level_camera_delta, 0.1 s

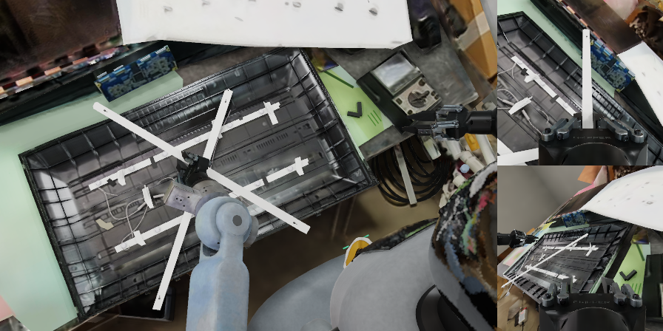R 350 1184 489, -88 43 17, 40 51 76, 49. L -146 1208 420, -34 67 66, 46 -50 74, 18. Camera 1350, 0 95 31, 100 0 0

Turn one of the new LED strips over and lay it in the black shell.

R476499493492497507495 L510494503509503495482
